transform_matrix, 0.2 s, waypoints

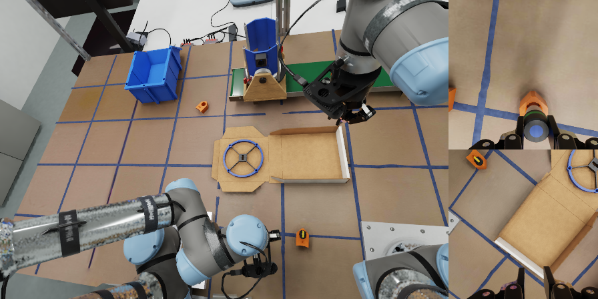R 317 -132 338, 0 0 -100, 75 66 0, 22. L 37 69 77, 0 0 -100, -21 98 0, 27. Camera -2 2 859, 40 24 -89, 9 -97 -22
right matrix: -0.658 0.753 0.002 0.317 0.753 0.658 0.000 -0.132 -0.002 0.001 -1.000 0.338; gripper: 0.022
left matrix: -0.978 -0.209 -0.003 0.037 -0.209 0.978 0.000 0.069 0.003 0.001 -1.000 0.077; gripper: 0.027

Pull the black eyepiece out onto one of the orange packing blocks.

left matrix: -0.974 -0.227 0.014 0.039 -0.226 0.974 0.008 0.069 -0.015 0.004 -1.000 0.067; gripper: 0.000
